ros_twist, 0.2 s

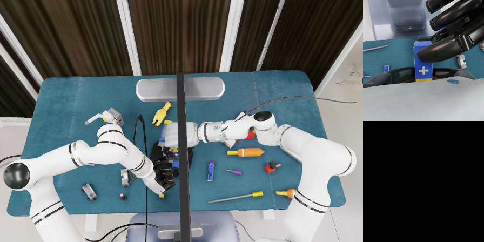R 336 -1 338, -31 16 -94, 13 98 12, 21, tips -9 99 118, -26 117 147, -24 69 86, -40 74 74, -55 78 62. L 308 1 349, 57 -76 -30, -29 15 -94, 27, tips -13 95 120, 3 122 150, 10 72 83, 28 75 80, 45 79 71. Camera -43 0 1238, 49 -2 -87, -6 -100 -1

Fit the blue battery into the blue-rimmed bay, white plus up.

right_twist: {linear: {x: 0.002, y: -0.003, z: -0.004}, angular: {x: -0.01, y: 0.01, z: -0.01}}
right_gripper: {position: 0.000}
right_thumb: {thumb_x: 0.000, thumb_y: 0.000, thumb_z: 0.000}
right_index: {index_x: 0.000, index_y: 0.000, index_z: 0.000}
right_middle: {middle_x: 0.000, middle_y: 0.000, middle_z: 0.000}
right_ring: {ring_x: 0.000, ring_y: 0.000, ring_z: 0.000}
right_little: {little_x: 0.000, little_y: 0.000, little_z: 0.000}
left_twist: {linear: {x: -0.002, y: 0.001, z: -0.001}, angular: {x: 0.00, y: 0.00, z: 0.00}}
left_gripper: {position: 0.000}
left_thumb: {thumb_x: 0.000, thumb_y: 0.000, thumb_z: 0.000}
left_index: {index_x: 0.000, index_y: 0.000, index_z: 0.000}
left_middle: {middle_x: 0.000, middle_y: 0.000, middle_z: 0.000}
left_ring: {ring_x: 0.000, ring_y: 0.000, ring_z: 0.000}
left_little: {little_x: 0.000, little_y: 0.000, little_z: 0.000}
